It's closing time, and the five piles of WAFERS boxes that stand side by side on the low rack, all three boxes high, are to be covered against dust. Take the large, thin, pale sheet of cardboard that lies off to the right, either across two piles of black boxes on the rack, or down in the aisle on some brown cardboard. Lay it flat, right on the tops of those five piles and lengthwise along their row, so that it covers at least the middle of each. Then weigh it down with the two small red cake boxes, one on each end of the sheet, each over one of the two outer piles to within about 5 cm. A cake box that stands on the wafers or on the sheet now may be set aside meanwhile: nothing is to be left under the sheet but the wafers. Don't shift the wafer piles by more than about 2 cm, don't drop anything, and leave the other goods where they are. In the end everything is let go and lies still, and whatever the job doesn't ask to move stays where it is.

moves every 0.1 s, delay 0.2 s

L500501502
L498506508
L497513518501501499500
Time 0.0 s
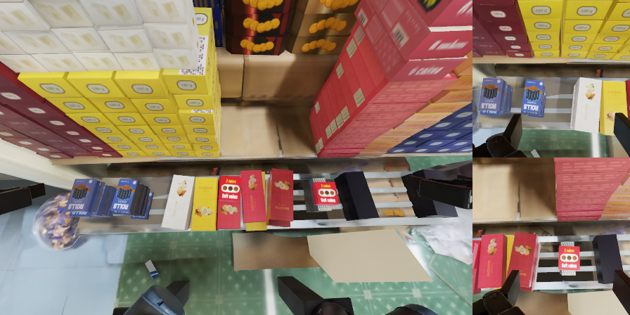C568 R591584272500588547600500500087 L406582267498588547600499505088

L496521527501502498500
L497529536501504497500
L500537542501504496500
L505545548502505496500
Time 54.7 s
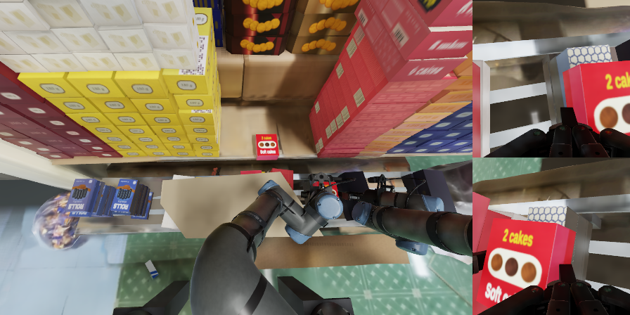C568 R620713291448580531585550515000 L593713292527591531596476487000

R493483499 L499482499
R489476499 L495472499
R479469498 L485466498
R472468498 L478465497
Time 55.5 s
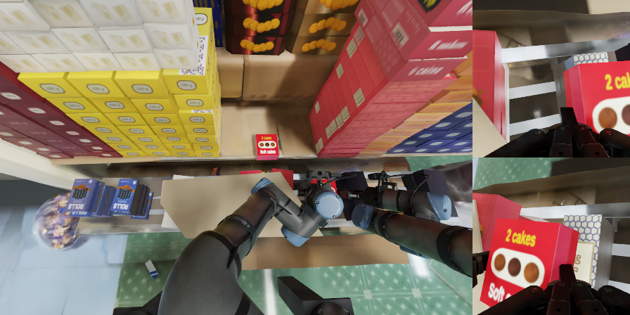C568 R610698290448580531586550515000 L584699291526591531596477487000

R472472497 L477469497
R476476497 L481473497
R486487498 L492484498
R493494499 L498491499
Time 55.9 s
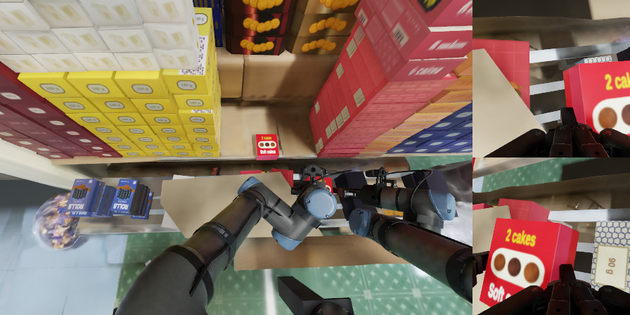C568 R600687289448580531586550515000 L574688290526591531596477487000

R498500499 L503497499
R498500499 L503497499
R498500500 L503497499
R498500500 L503497499
R498500500 L503497500
R498500499 L503497500
R498500499 L503497499
R492501499 L497498499
R486502498 L491500498
R481503498 L486500498
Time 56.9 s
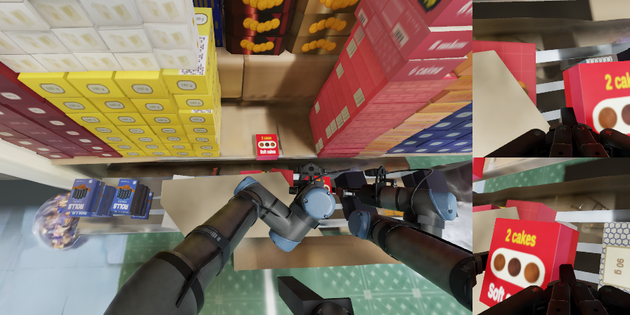C568 R597685289448580531586550515000 L572686290526591531596477487000

R482503498 L487500498
R482503498 L487499498
R482503498 L487500498
R481503498 L486500498
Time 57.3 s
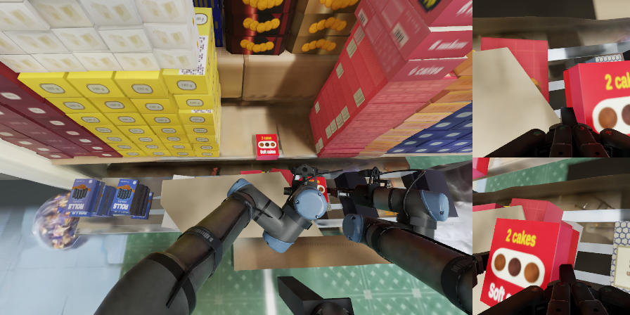C568 R591686289448580531586550515000 L566687290526591531596477487000

R481503498 L487500498
R485502498 L491499498
R486502498 L491499498
R485502498 L490499498
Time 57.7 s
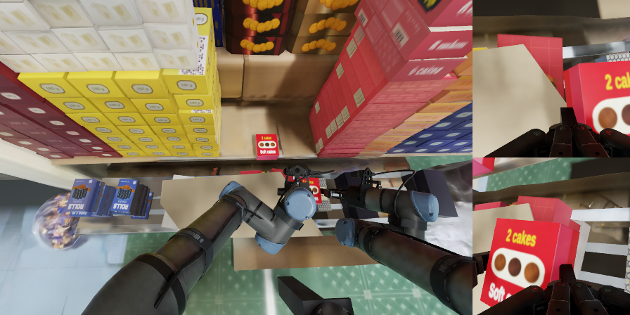C568 R586687288448580531586550515000 L561688289526591531596477487000

R481503498 L486500498
R481503498 L487500498
R481503498 L487500498
R486502498 L491499498
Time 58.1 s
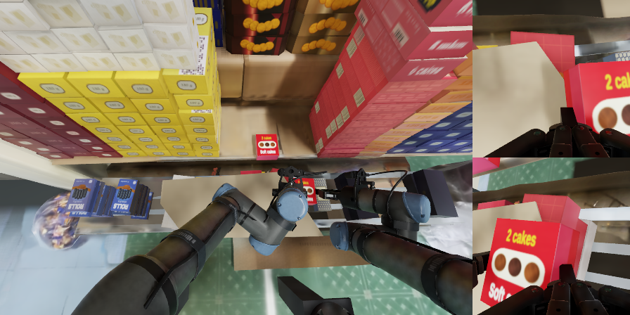C568 R581688288448580531586550515000 L556689289526591531596477487000

R485503498 L491499498
R485503498 L490500498
R482504498 L487501498
R482504498 L487500498
